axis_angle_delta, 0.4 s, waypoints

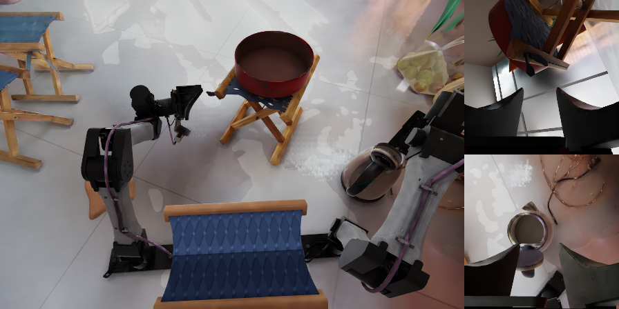R 181 -478 289, 46 -59 -66, -78 -62 1, 60. L 475 100 267, 9 -99 4, 57 2 -82, 51. Camera -141 16 850, 52 -2 -85, -6 -100 -2

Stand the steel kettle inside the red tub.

right position: -0.7 4.2 2.7; rotation: 0.67 -0.56 0.48 0.8; gripper: 6.0
left position: -0.1 0.0 0.1; rotation: 0.75 -0.54 0.39 0.3; gripper: 5.2
